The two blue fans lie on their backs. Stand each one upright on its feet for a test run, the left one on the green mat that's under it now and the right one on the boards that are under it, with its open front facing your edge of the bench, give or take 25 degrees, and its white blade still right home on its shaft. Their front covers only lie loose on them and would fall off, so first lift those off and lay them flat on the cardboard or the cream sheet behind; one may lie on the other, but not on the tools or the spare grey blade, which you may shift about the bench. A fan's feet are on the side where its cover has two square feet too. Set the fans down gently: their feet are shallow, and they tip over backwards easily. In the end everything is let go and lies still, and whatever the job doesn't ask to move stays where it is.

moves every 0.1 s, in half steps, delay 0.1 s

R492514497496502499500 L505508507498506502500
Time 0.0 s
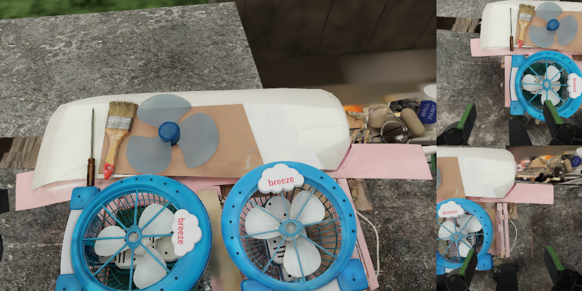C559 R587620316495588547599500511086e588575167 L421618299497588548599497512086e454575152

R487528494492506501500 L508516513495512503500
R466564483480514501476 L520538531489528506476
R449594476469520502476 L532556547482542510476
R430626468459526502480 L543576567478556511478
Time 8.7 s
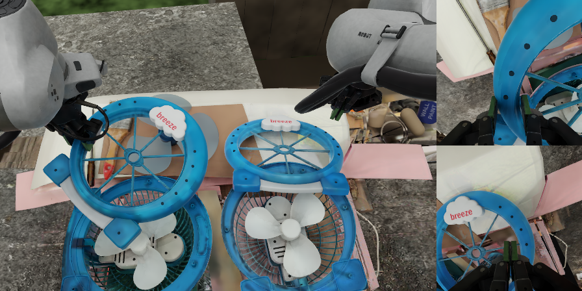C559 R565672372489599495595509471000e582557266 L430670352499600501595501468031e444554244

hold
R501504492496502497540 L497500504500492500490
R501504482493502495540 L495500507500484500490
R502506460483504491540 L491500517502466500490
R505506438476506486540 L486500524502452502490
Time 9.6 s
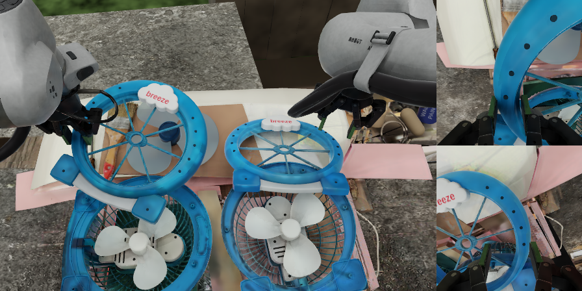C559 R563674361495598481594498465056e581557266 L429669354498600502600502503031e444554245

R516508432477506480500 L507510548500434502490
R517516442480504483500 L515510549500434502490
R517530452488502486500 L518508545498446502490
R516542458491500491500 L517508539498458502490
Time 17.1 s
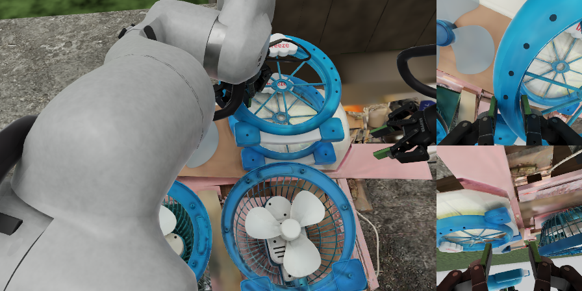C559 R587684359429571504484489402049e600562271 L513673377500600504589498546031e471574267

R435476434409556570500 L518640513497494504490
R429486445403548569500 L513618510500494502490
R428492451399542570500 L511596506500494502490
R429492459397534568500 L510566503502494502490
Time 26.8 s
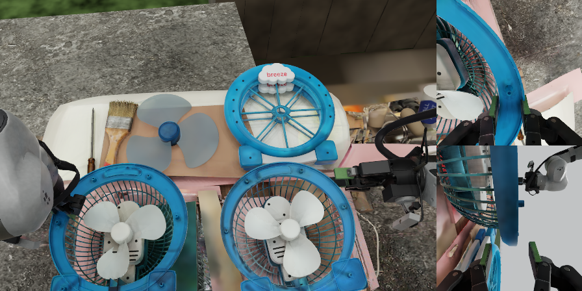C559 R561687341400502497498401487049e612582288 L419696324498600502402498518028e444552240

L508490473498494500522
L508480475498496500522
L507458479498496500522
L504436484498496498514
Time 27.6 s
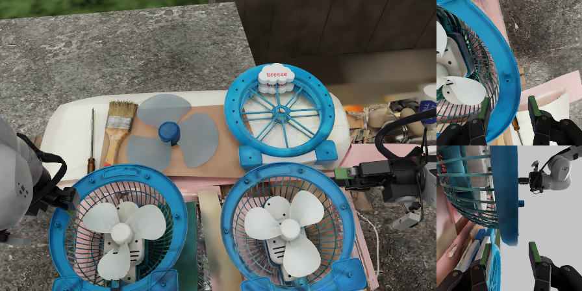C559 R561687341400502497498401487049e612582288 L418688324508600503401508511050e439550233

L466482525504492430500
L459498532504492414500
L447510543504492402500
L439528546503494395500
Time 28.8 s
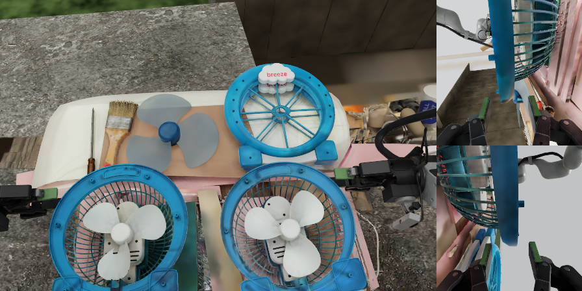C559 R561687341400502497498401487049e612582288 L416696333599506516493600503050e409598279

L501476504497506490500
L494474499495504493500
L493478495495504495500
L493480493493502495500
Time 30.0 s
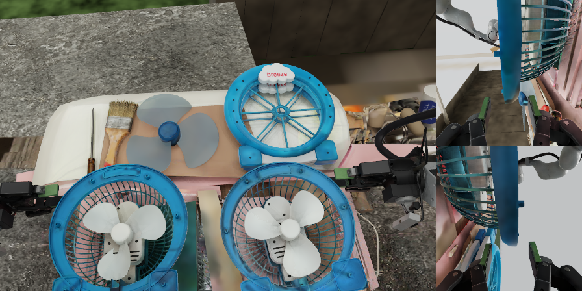C559 R561687341400502497498401487049e612582288 L417693334599499514501600502050e407603280

hold
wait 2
R488498500 L514500504
R478498501 L527500508
R457496502502500498500 L549502513
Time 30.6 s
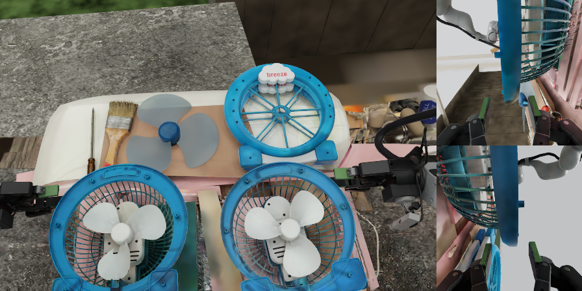C559 R561687341400502496498401487049e611582288 L417693333599499513501600502050e407602280

R441494502 L566504518
R435494503 L572506517
R435496503 L568508516499494504500
R451498503 L549506513501490504500
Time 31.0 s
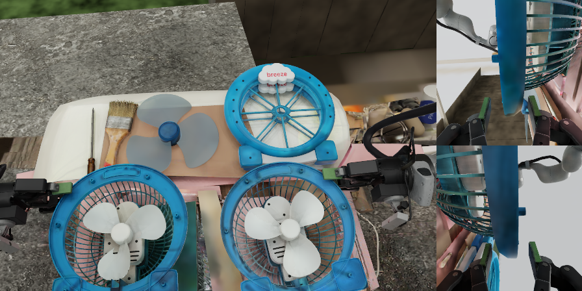C559 R554686340400502495498401487049e610580288 L425693335600498509502600502050e410601281

R467500505 L531504512501488504500
R483500506502504500460 L515504510501488504460
R493500507502504500460 L505506511503488505460
R497500508502504500460 L503508510503490505460
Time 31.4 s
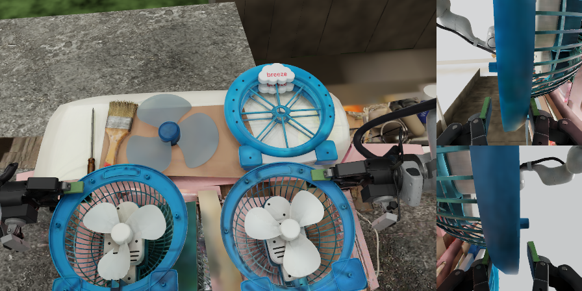C559 R549686340400503494498401487040e608580288 L430693335600498509502600501043e412599282

R497500510502504500465 L503508510504490503463
R499498508502504500475 L501508510504490503472
R499494510502504502481 L501500510504492501481
R499480510502504502481 L501486508504494503481
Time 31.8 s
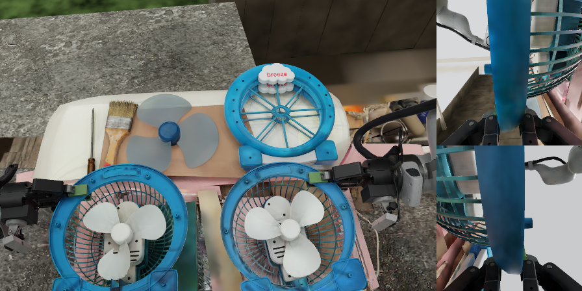C559 R549687340400503494497401487019e608580288 L430694335599499511501600501019e412599281

R499468508502504502481 L499472508504496503481
R499446510 L499450508
R499424510 L499430508
R500406516501506504490 L501408508504498499490
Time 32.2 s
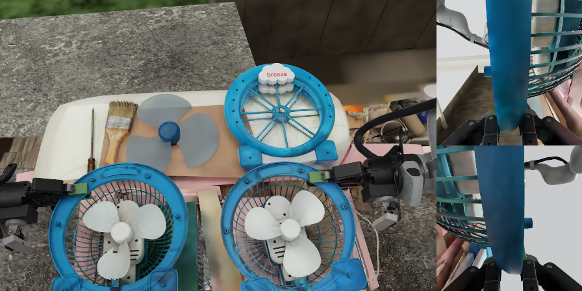C559 R549686340400504494497401486019e607578287 L430692336599501513499600503019e413596280

R499396520501506506490 L505392509505498497490
R499394532503510510490 L510378514509498495490
R499394538502512514490 L518366515511500492490
R499396548500512516490 L525362520514500490490
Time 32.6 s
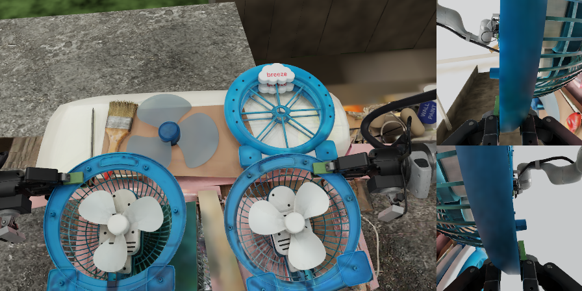C559 R550679342400507496494402480019e605573283 L430683339599503515496600509019e415589277

R498400552499512520490 L529366524516500488490
R500412567499512522490 L535390535516498488490
R502422583501510522490 L540416546516498488490
R506434600501508524490 L543442555516498488490
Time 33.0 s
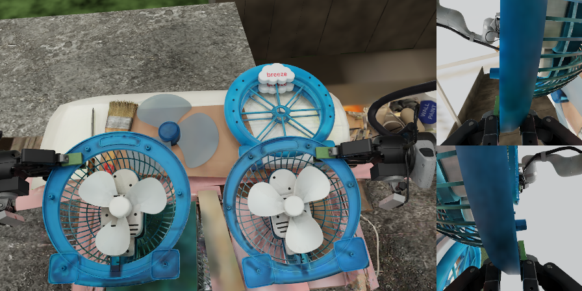C559 R551673349400506502493403476019e604571281 L433670344599502515495598518019e418582274

R508446612501508524490 L546460561518500488490
R506456612500508526490 L540466560516500488490
R507464608500506526490 L534468559514502488490
R504466583498504526490 L518470545510504487490
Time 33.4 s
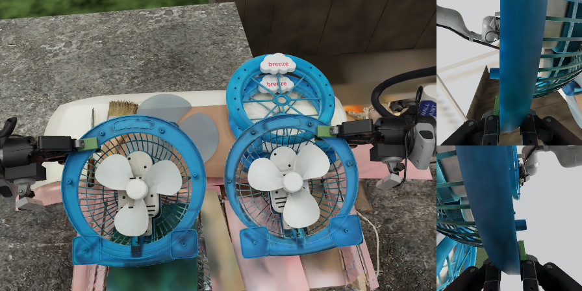C559 R553670361400505506494404473019e605574283 L440668352598501517495596527019e420581274

R501464563497502524490 L507472533506504487490
R499462546495502521490 L499472520502504488490
R501460538495502520490 L494470513500504488490
R499460534495502518490 L494468511500504488490
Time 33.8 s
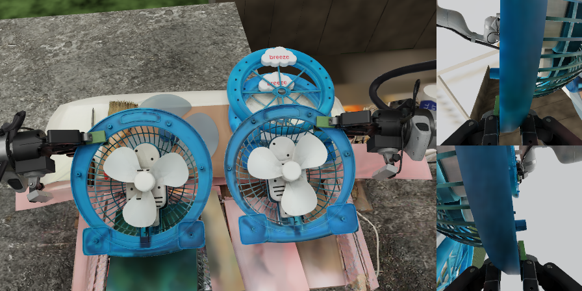C559 R553671366400502506497404472019e607578287 L443669355598500517495595530019e420583275

R499460532495502518490 L494466511500504488490
R500460530495502518490 L494466511500504488490
R500462530495502518490 L497466508500504488490
R499466524496502516490 L498470502498504488490
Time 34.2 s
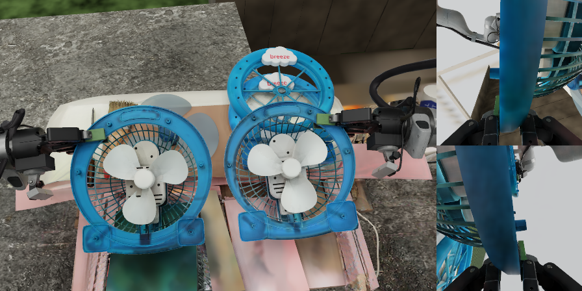C559 R553670368400500507498404472019e607578287 L443668357598499517495595531019e420583276

R496470512496498514490 L496478497497504490490
R496478499497498510490 L497488495497502493490
R497486493499498506490 L496496497
R497494492
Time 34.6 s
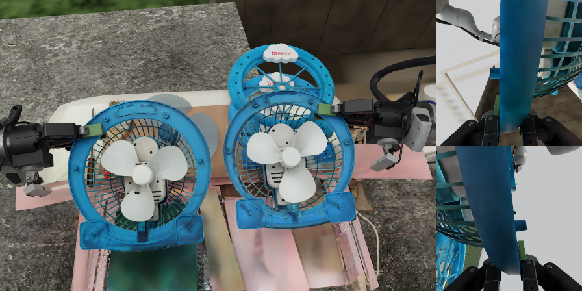C559 R553666371400495508503404473019e607580288 L442665357599495516500595531019e420584276

R499498494
R499500496 L504498501
R499502496 L504498501
R499502496
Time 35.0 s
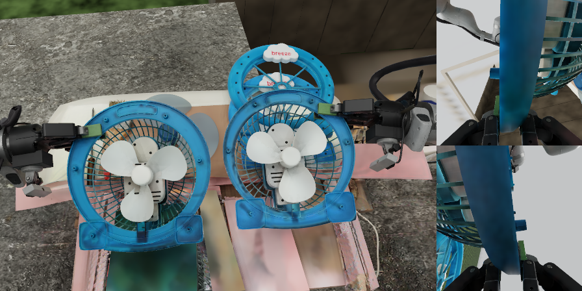C559 R553666371400493507504404473019e607580288 L442665357599495516500595530019e419584276

R501502496
R499502496
R499502496
R501502496
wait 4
R501498490 L500502498502500500490
R502496484504500499490 L501504494
R503494464506500499490 L501508490508500501490
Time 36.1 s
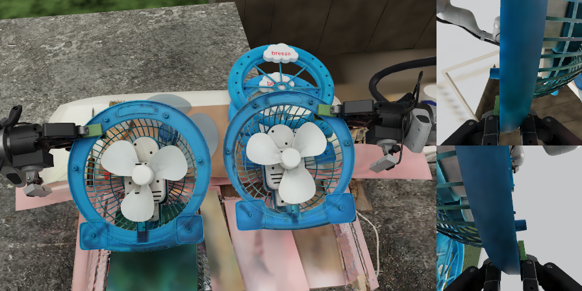C559 R553666370401493508504404474019e607580288 L442665357599494516501595530019e419584276

R503490448510500501490 L502514484512500502490
R505492438514500502490 L503520476516500502490
R505496434516498500490 L506526471516502500490
R507506438518498499490 L507530467518502501490
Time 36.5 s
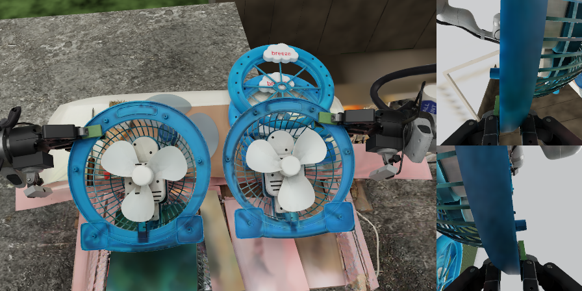C559 R553667365401492508505405470019e608579287 L442665356599494516500594534019e419584276

R506514442520498499490 L507530465518504503490
R506518446520498499490 L507530463518504503490
R503518448520496499490 L508530461518504503490
R505516454518496501490 L508528461518504503490
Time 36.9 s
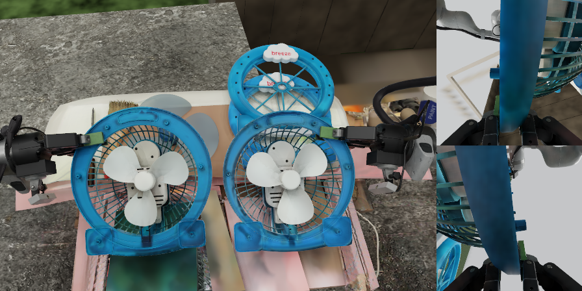C559 R554670358401492509505408462019e608578286 L442668354598493517500592540019e419585277

R504514460516496500490 L506528460518506503490
R506504460518496501490 L506520456520506503490
R506496458522494501490 L507512452524506503490
R508478447530494502490 L507494436530506502490
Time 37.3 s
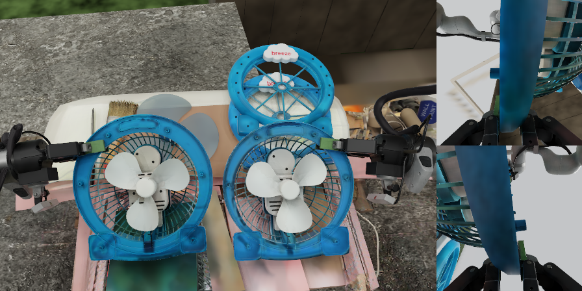C559 R554673354401491508504411455019e609578286 L443671351598493516499589546019e418585276

R508466432538494501490 L509478423538506503490
R508460414546496501490 L512462405546506505490
R508458400553496500490 L514458389551504507490
R510460388557498498490 L515462379555502510490
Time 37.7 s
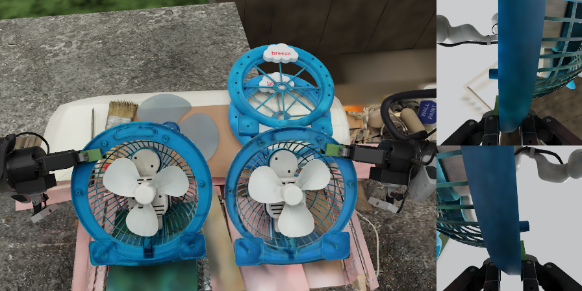C559 R555667347401486506508419441019e610575283 L443667344599490514500581559019e418582274

R509464384559498496490 L516464373557502510490
R509470380561498497490 L517470371559502511490
R512476378561498495490 L517476369559502511490
R512484378561498495490 L517484369559502511490
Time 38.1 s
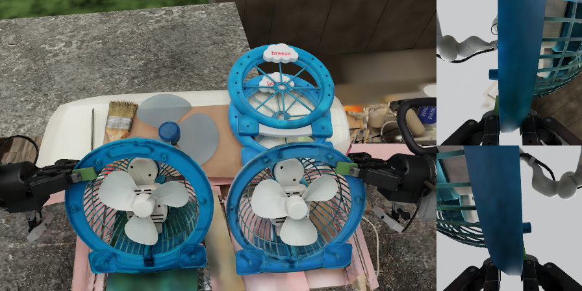C559 R556659333402482502510438422019e609569276 L444660331599489512498564577019e418574267

R513492381559500494490 L515490369559502511490
R515500381559500494490 L513498368559502511490
R515508381559500494490 L511504370559500513490
R517514385557500494490 L508510372557500512490
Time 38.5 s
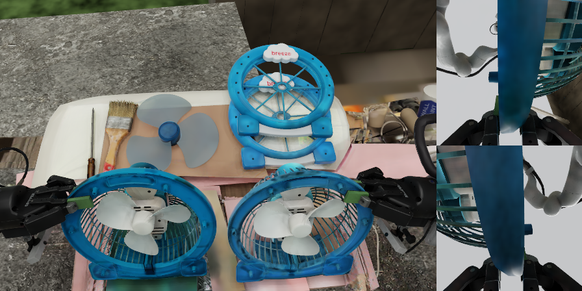C559 R556656318402479498510461409019e609564270 L446656315599488509497542591019e419567259

R518518387555500494490 L510512376557500512490
R519522396551500493490 L509516384553502514490
R518524402548500493490 L510518390551502513490
R517522422539498494490 L509516408542502514490
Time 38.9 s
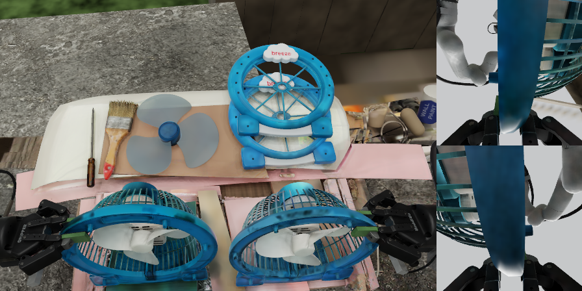C559 R557656303403478494510483402019e609561266 L447656301599487508495521598019e419563254

R515522436533498493490 L507516424536502513490
R514518458523498491490 L504514444527504512490
R512516471520498491490 L502512458520504513490
R511514479516496490490 L499512467516506512490
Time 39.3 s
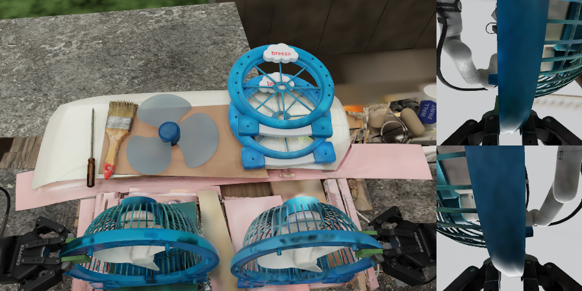C559 R558657296403478493508494401019e610561264 L448657293599487508494510599019e419562251

R511514481514496490490 L498514471516506512490
R510514483514496490490 L496514471514506512490
R510514483512496490490 L498514473514504512490
R510512487510498489540 L497512477513504510540
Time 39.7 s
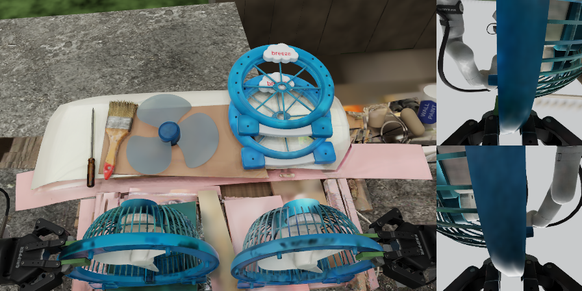C559 R558657295403479492509497400019e610561264 L448657292599488506494507600019e419561250

R509510493505498491540 L498510484509502509540
R511508495503498494540 L494508489505502507540
R512510498501500496540 L490510497501502504540
R532514503498500498540 L468514499499500504540
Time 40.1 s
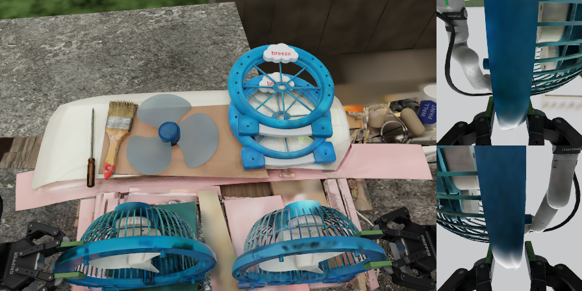C559 R560656293402482490510501401044e609559261 L447656289599491505495502600042e420560248

R554518506496500499537 L447518502500500502540
R579518511496500501527 L417516502498500500530
R600516519495500503518 L394512505498500498521
R592514521495498505508 L400512506497500495512
